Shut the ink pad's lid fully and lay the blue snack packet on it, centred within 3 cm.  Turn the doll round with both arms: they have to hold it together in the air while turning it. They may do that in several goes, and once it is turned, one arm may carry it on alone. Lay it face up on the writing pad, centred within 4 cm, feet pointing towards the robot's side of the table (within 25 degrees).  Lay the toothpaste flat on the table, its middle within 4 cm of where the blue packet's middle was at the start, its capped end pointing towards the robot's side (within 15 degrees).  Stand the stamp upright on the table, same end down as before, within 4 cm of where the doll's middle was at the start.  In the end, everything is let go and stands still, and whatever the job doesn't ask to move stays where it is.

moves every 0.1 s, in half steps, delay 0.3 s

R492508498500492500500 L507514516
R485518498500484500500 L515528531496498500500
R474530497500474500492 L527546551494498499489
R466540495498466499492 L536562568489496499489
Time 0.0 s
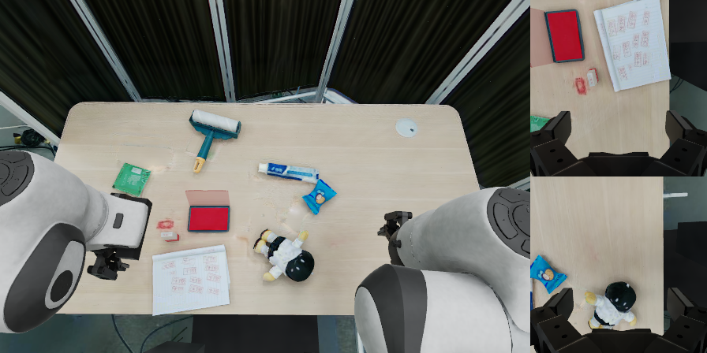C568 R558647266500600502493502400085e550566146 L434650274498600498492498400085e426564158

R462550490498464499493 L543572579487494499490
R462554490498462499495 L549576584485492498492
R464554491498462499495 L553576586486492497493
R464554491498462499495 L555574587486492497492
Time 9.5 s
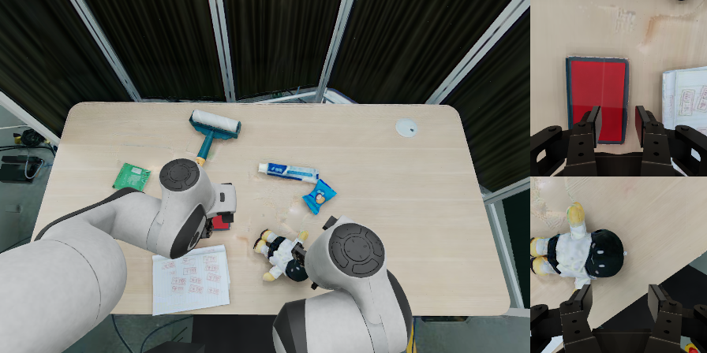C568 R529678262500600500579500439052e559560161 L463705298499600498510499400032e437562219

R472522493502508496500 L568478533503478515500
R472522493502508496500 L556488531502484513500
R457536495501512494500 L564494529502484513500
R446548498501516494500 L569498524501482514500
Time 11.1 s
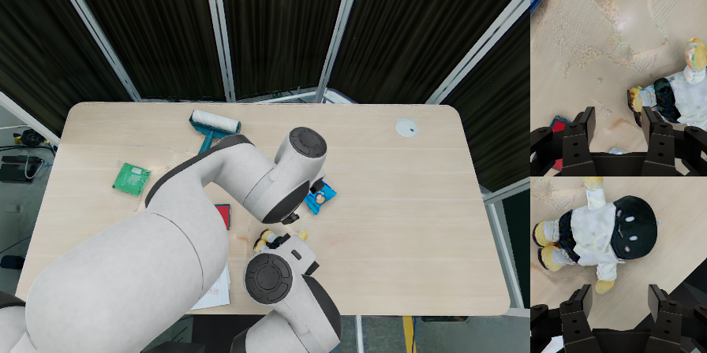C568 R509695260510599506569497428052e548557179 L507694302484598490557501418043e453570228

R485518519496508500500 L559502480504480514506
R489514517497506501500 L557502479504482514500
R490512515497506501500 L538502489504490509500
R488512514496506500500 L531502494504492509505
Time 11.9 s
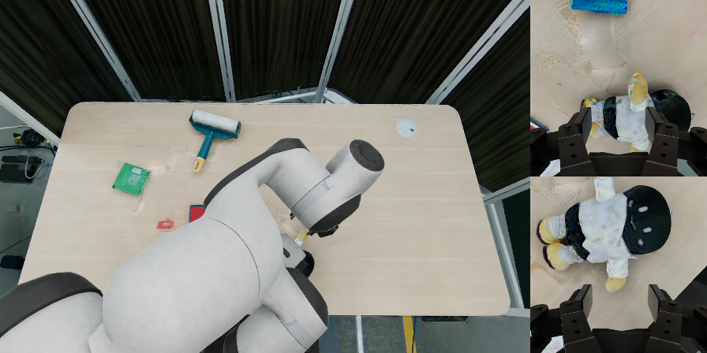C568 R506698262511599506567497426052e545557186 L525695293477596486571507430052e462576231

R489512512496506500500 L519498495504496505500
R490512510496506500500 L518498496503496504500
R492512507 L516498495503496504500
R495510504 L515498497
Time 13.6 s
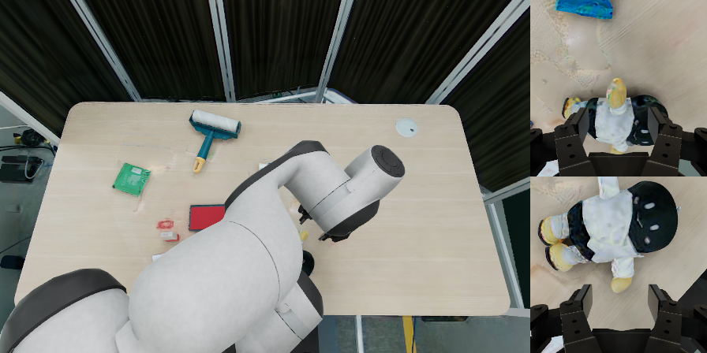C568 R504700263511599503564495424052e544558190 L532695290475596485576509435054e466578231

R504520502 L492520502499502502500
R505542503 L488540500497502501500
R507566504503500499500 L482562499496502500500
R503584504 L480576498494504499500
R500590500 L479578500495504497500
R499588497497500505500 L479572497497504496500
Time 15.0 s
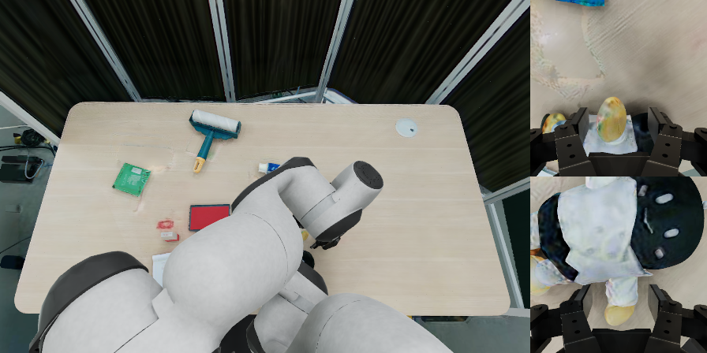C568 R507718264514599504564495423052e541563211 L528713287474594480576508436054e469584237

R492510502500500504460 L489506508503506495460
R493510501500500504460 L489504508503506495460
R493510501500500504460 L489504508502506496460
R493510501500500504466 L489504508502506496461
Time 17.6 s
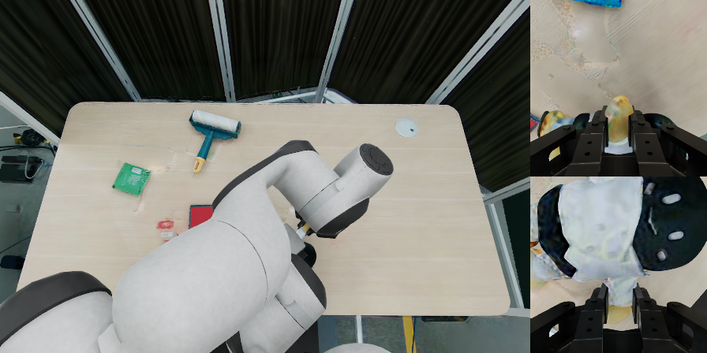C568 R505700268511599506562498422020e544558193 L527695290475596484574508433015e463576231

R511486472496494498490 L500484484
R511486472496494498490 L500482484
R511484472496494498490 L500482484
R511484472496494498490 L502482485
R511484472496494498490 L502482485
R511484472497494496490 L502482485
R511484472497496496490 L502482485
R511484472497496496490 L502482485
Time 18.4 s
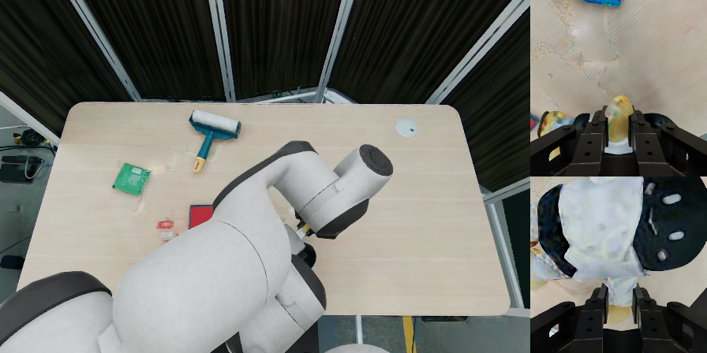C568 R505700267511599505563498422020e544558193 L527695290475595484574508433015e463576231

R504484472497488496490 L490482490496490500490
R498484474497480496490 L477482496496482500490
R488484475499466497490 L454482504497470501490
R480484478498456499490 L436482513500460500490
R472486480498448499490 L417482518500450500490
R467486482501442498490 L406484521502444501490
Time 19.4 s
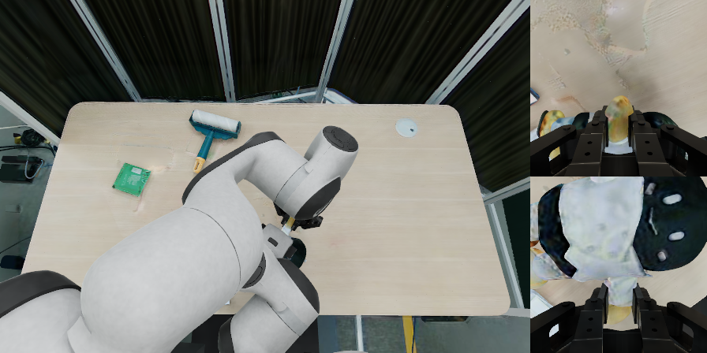C568 R500700266509599508581497442020e543558192 L515694293480595474589506455015e458574231

R473496492499438497490 L396494506504440500490
R473498492499438497490 L393496503504440500490
R472500493497440496490 L395498497505442503490
R472500493498440495490 L394498494505442503490
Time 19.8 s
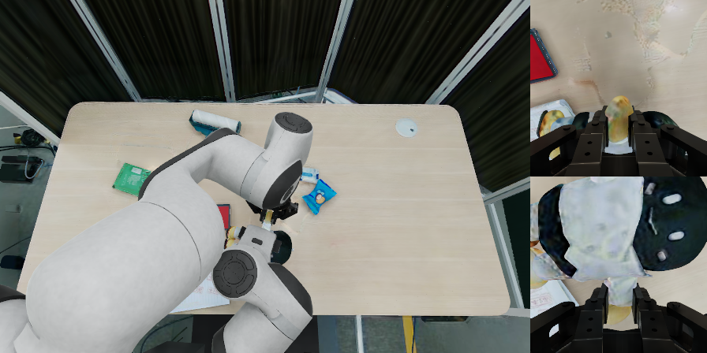C568 R494699265506599511596498471020e543558192 L499693296490595469599506486015e451570229

R473500494498440495490 L395498488505442503490
R473500494498438495490 L395498483505440503490
R474500497498438495490 L395498479505440503490
R474500497497438496490 L395498474504440502490
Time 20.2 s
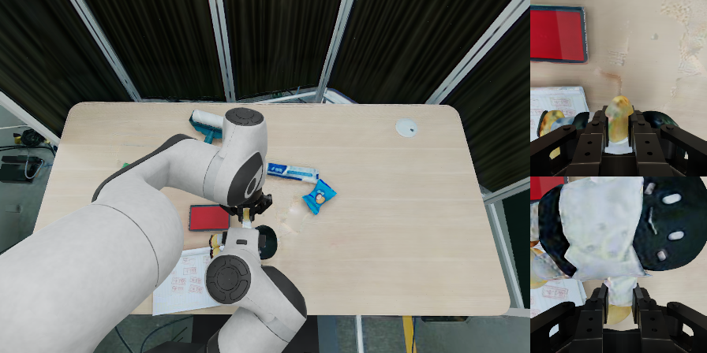C568 R489699265503599513600498496020e542558193 L487693296497595468599506511015e445567226

R472500496497440496490 L398498469503440504490
R472500496497440496490 L399500463503440504490
R471498495497440496490 L402498457503440504490
R472498493497440496490 L404498451503440504490
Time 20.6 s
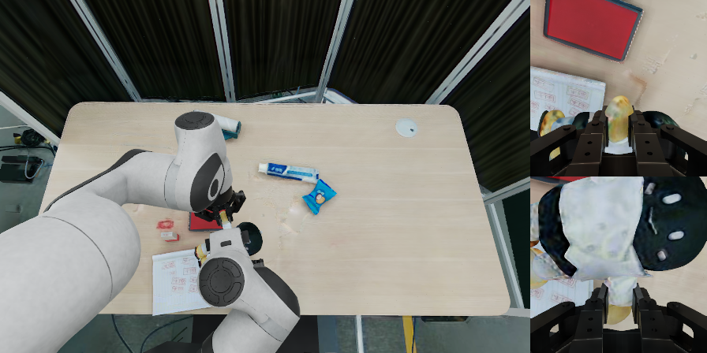C568 R483699266499599514596497529020e541559195 L471693294508595469590506542015e439563220

R469498494497440496490 L406498446503440504490
R467498493496440498490 L408498442503440504490
R465504492496440498490 L411504437502440505490
R465510492496440498490 L413510434503440504490
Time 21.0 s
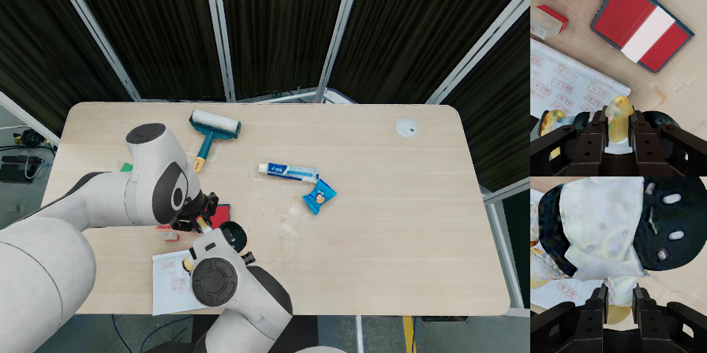C568 R478699266496599514584496555020e539560197 L458693289516595472575506566015e433560213

R464520491496442498490 L416520428501440503490
R462526490496442498490 L418528425501442503490
R473520492496458498490 L441522442501458503490
R474522493496460498490 L445522442501460503490
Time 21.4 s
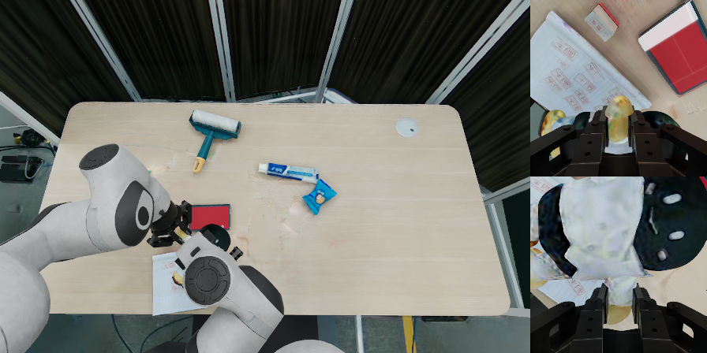C568 R472700265492599512564495577020e537561200 L447694282523595478552507585015e428558205

R475520495497460496490 L449520444501460503490
R485514498497468496490 L462514456501468503490
R485512498499472497490 L466512458502470501490
R488510500499474497490 L468510462502474501490
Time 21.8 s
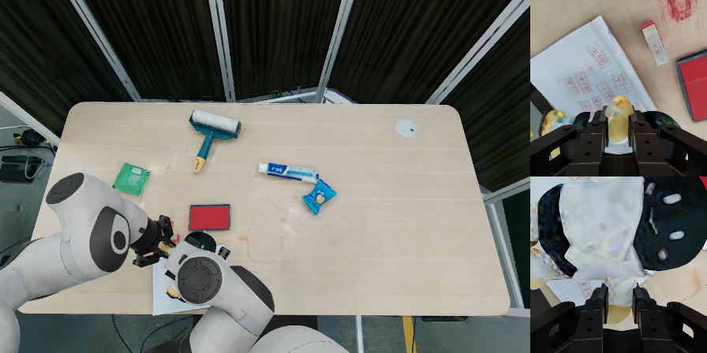C568 R467704263490599510548496587020e535562204 L439697275526595482535508593015e425557199

R494520503499480497490 L477520471502480501490
R500528504499486497490 L485528478502486501490
R503528506499492497490 L490530485502492501490
R506530506 L493532492
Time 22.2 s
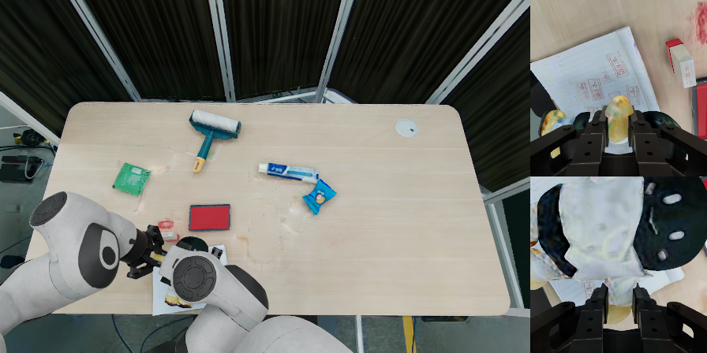C568 R463707262489599508535496593020e533564208 L434700270528595486521508597015e424557196

R508530507 L496532495
R508528507 L496532498
R508524507 L498528499
R510524508 L498526499
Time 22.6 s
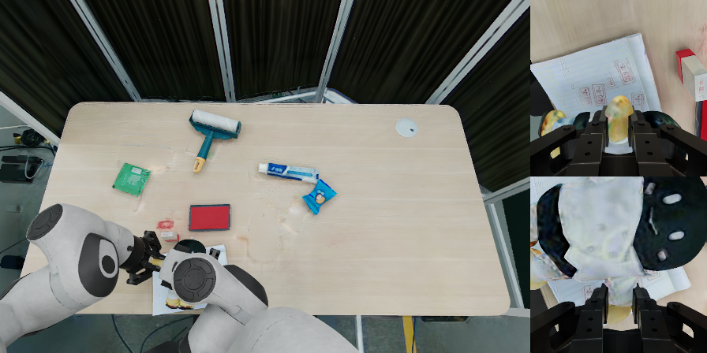C568 R463710262489599508531496595020e531565211 L433703268528595489516507598015e424557196

R510522508 L498526499
R510520508 L497524501
R510518508 L497524501
R510518508 L497522501
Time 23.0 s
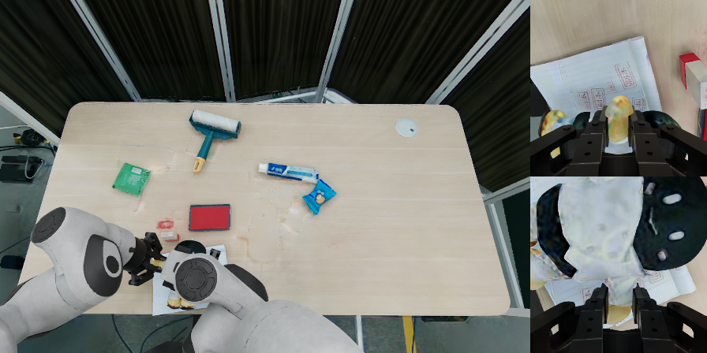C568 R463712262489599508531496595020e530566213 L433706268528595489516507598015e424557199

R510514508499502497530 L497518501500504500540
R510510508499502497530 L497514501500504500540
R510508508499502497530 L497512501500504500540
R506504506499502497521 L498512504499502502535
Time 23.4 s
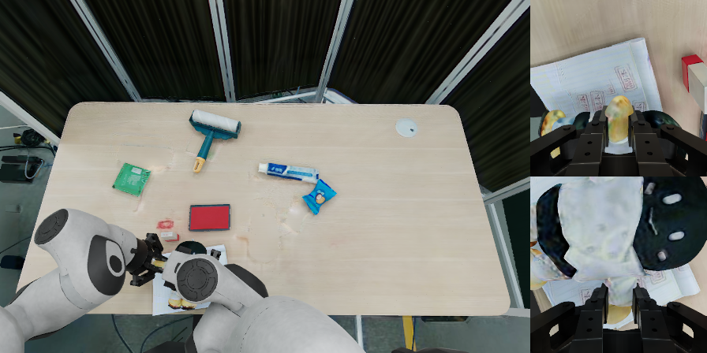C568 R463714262489599508531496595020e529568215 L433708268528595489516507599015e425558201

R498498504500502500508 L498512504499502502523
R495492502 L498512504499500502511
R493490501 L498512504
R495490502 L496512503
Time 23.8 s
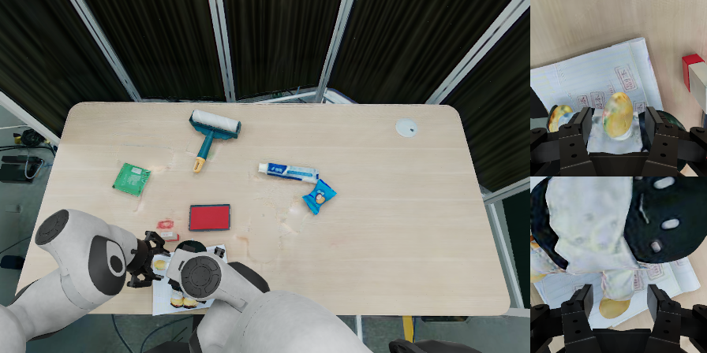C568 R465716263490599507531496595050e529568216 L433708268528595489517506598054e425558201

R495490502 L496512503
R496490500 L496512503
R496490500 L496512503
R496490500 L496512503
R496490500 L496512503
R496490500 L497510505
R496490500 L496508507
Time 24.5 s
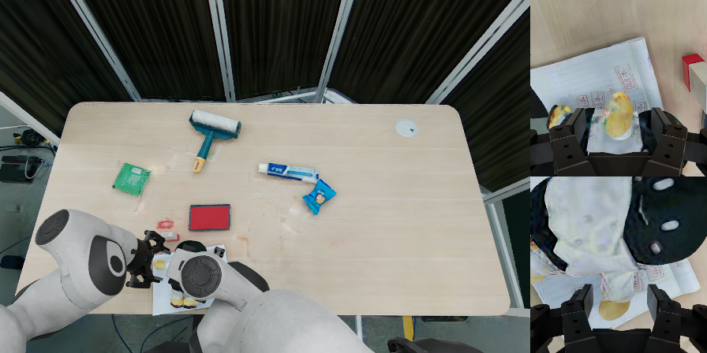C568 R464717263489599507531496595050e529568216 L433708268529595489517507598060e425558202

R496492498 L496504507
R499494497 L498502508
R502494496 L497500510
R502494496 L497498510
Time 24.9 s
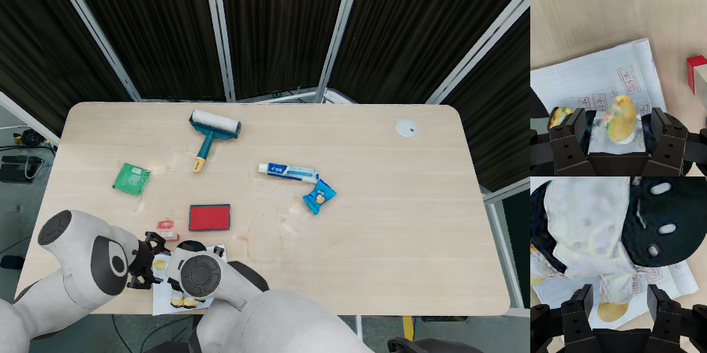C568 R464716263489599508532496595050e529568216 L433709267528595488517508598060e425558203

R502496496 L497498510
R504496497 L497498510
R505496496 L497498510
R505496496 L497498510
R505496496 L498498508
R505496496 L499500506
R504496497
R504496497
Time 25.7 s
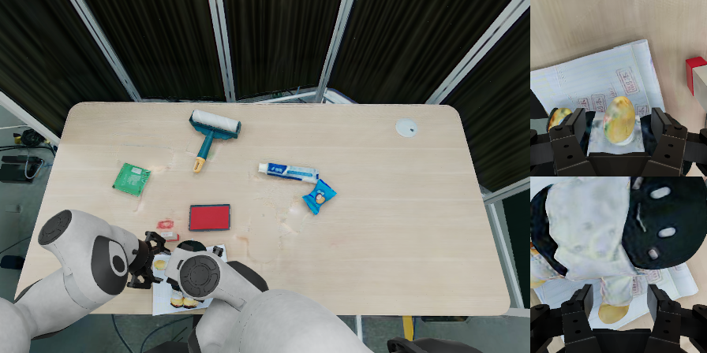C568 R464716263489599508532496595050e529568216 L433709267528595488517507598060e425558203

R504496497
R507472495 L493476505
R508448493 L484452507
R518402492 L476418514502510501500
R532364492501502498500 L471388516502518501500
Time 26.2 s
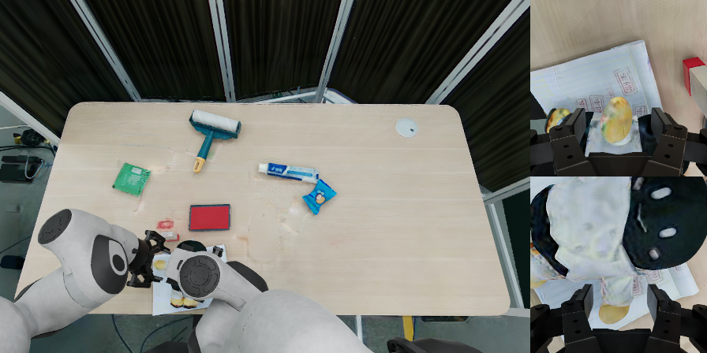C568 R463716263489599508532496595050e530568215 L433709268528595489517507598060e425558203

R565376497502510496500 L475392516505524503500
R598404497502520496500 L483410511509528505500
R618440494502526496500 L487436502508530507500
R626470492499530497500 L493458496507536508500
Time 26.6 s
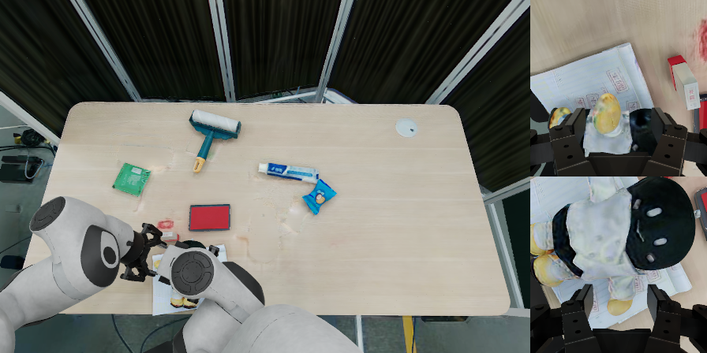C568 R462706263488599506535499594050e533564209 L431702272527595487524507597060e424558200

R626484495497532496500 L495470497507540508500
R618488497496532498500 L496474498507540508500
R617486499498534499500 L497476501507540508500
R617484499497536501500 L496478503508540511500
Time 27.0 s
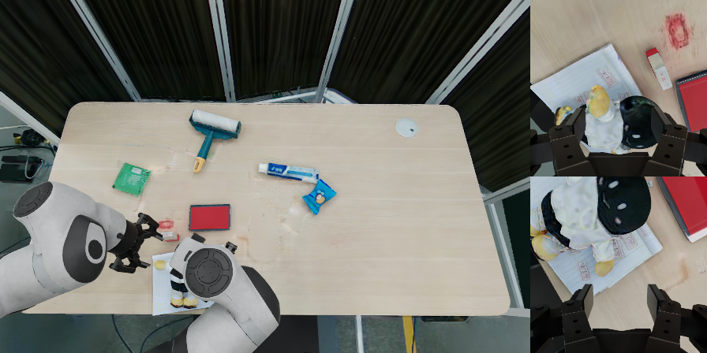C568 R474696263491599508548498588050e540559194 L430694276525596488537502593060e423557193

R612482496498534499500 L496478503506538510500
R613480494498536499500 L495482504508540511500
R613480494498538499500 L496484507508540511500
R607480493499538502500 L493488508508540511500
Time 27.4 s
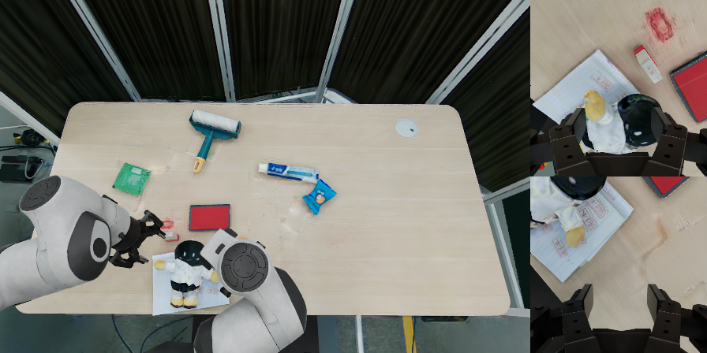C568 R491695265493600507563499577050e543558187 L431693278520597488556498583060e423557193

R609482494499540502500 L494492511508540511500
R610482492499540502500 L492496514509540512500
R605484492499538502500 L492500514509538512500
R606484490499540502500 L491504516508538514500
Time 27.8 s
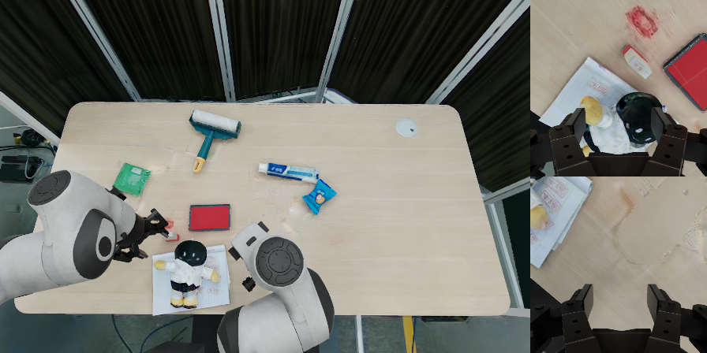C568 R503693266495600506575500567050e546557182 L432692279517598489569496572060e424557193

R608484491499540502500 L491506516508540514500
R603486491497538501500 L490508518508538514500
R605486492497538501505 L492510518508540514500
R606488490497540501505 L491510520508540514500
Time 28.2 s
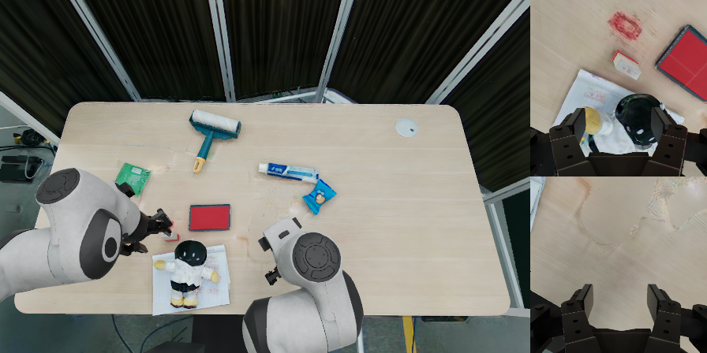C568 R517692267496600506586500551050e548557177 L432692282513599491581495558060e424557194

R602488490500538500505 L492510518507538513500
R604490489498538499500 L494510519508538511500
R606490490499536497500 L493512521509540512500
R602490490499536497500 L491512520509538512500
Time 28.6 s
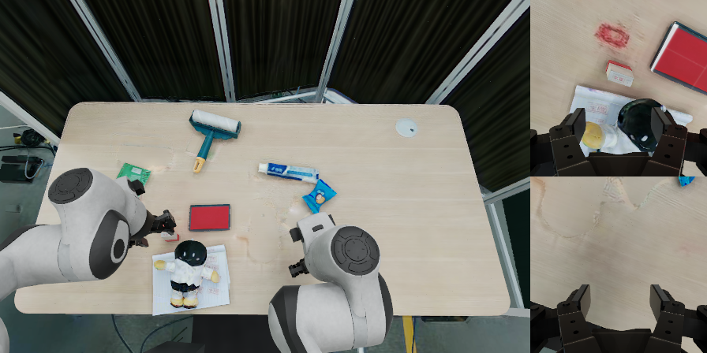C568 R533690268496600504595502531055e549558173 L433694285508600494592495540060e425557197

R603490491499536497506 L492512518509536512500
R604492489498538499506 L494510515508534511500
R598492488498536499505 L495508513506530510500
R601490492498536499500 L495504509504522509500
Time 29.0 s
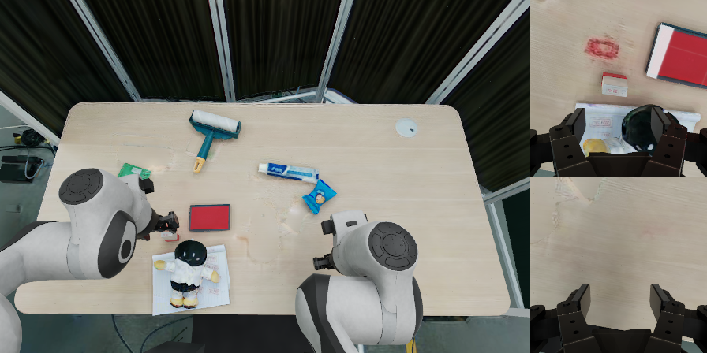C568 R545690269498600504599502515055e549558172 L433695287505600497597496525060e426557200

R600490493496536498500 L493500505502514508500
R595488498496534498500 L491498504502508508500
R594490499496536500507 L491496504502504508500
R589492504496534500507 L492496502502504508500
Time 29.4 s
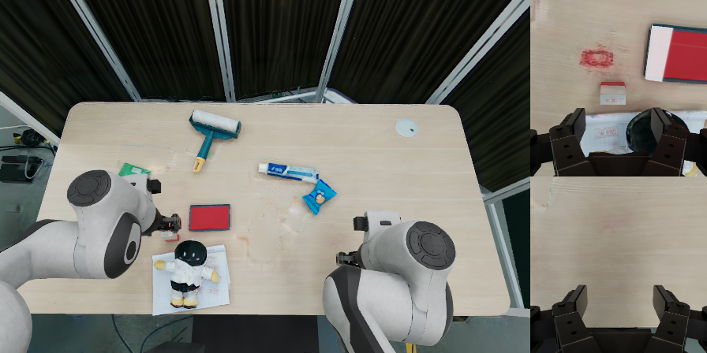C568 R561689268499600503600501494061e549558173 L433697289503600499599497511060e426558202

R580496503495530502507 L492496502502504505500
R569502504495526502500 L492496502502502505500
R557506504495520502500 L492496502502502505500
R548510504495516502500 L492496502502502505500
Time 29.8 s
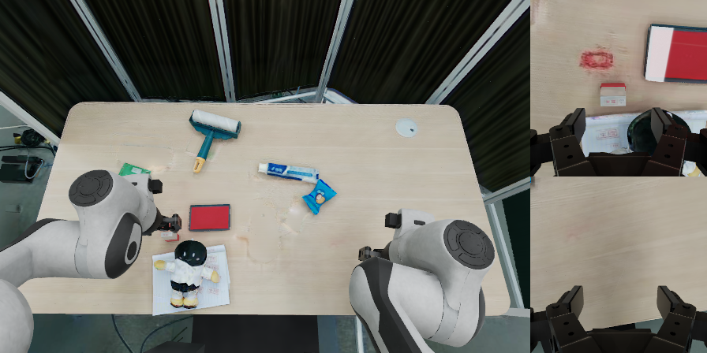C568 R573687268500600503598500479067e549558173 L433697289503600499599497510060e426558202

R541510504495514502500 L492496502502502505500
R535510503495512502500 L492496502502502505500
R531508501495510502500 L493496501502502505500
R530508500495508502500 L493496501
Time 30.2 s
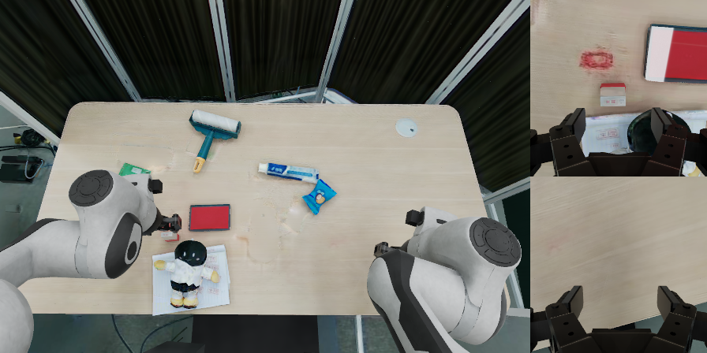C568 R580687269500600503595501468068e550557175 L433697289503600499599498510060e426558202

R530506500496508500500 L494498499
R531506501496508500500 L494498499
R525506500496506500500 L495498497
R518508501 L495498497
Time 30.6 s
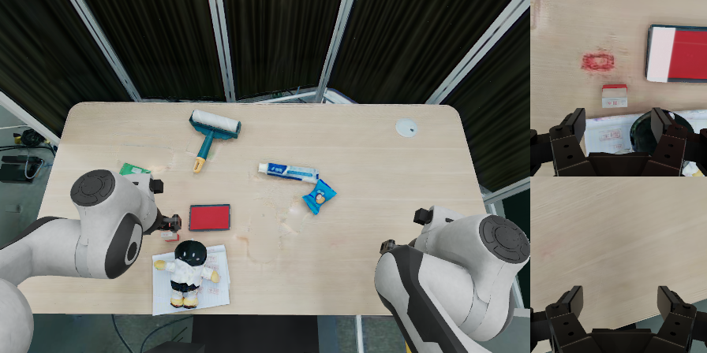C568 R584687269500600502593501463068e550557177 L433697290501600500600499507060e426558202

R513508501 L495498497
R510508499 L495498497
R510508499 L495498497
R510508499 L496498498
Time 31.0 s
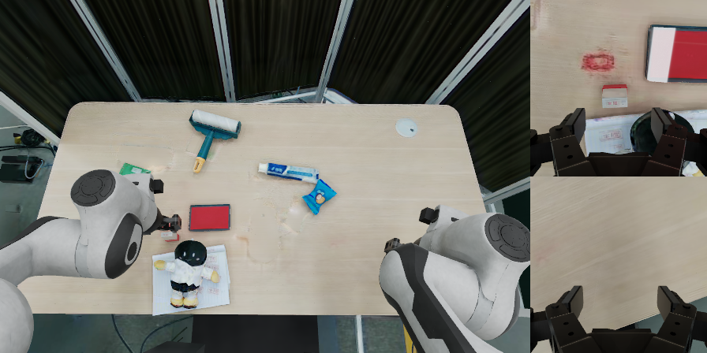C568 R586687270501600502592500461068e551557178 L433697290501600500600499507060e426558202

R510508499 L496498498
R510508499
R510508499
R510506499
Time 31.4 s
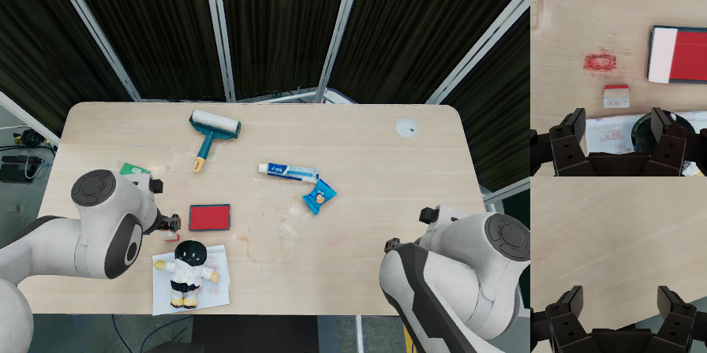C568 R586687270501600501592500461068e551557178 L432697290500600500600500509060e426558202

R507506499
R504502500
hold
hold
